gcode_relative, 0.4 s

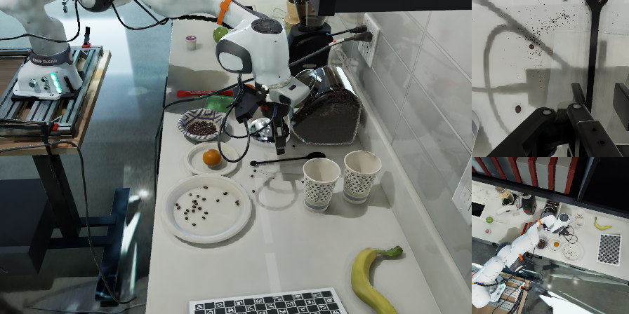R 691 -454 64, 15 -2 -99, 2 100 -2, 30. Camera 505 -1374 808, 6 76 -64, 100 -7 0

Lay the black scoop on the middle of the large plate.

G91 G1 X16.7 Y-0.7 Z-29.1 A0.3 B-1.5 C-0.2 S30.2
